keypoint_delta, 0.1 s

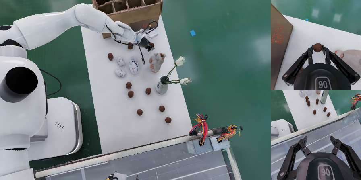R -40 995 -146, 20 85 48, 98 -13 -17, 95. L 108 1280 634, 45 86 23, 47 -1 -88, 37. Camera 1333, 0 97 24, 100 0 0

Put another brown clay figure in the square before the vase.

R500500500504499499496501501 L500496503482501533518499467
